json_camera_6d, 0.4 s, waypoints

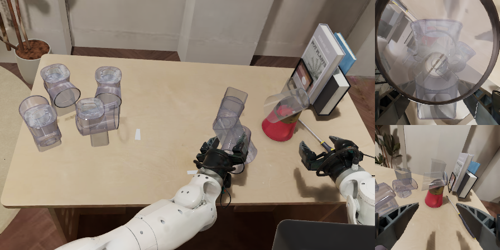R 360 45 916, -16 -50 85, 98 -17 8, 85. L 125 28 947, 42 -68 60, -79 5 61, 69. Camera 851, 14 -62 -77
{"right": {"position": [0.360, 0.045, 0.916], "rotation": [-0.105, -0.849, -0.517, 0.982, -0.171, 0.082], "gripper": 0.085}, "left": {"position": [0.125, 0.028, 0.947], "rotation": [0.444, 0.731, 0.518, -0.793, 0.052, 0.607], "gripper": 0.069}}

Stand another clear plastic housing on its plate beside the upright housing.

{"right": {"position": [0.360, 0.045, 0.916], "rotation": [-0.104, -0.849, -0.518, 0.982, -0.170, 0.082], "gripper": 0.085}, "left": {"position": [0.167, 0.022, 0.959], "rotation": [0.179, 0.721, 0.669, -0.863, -0.212, 0.459], "gripper": 0.028}}
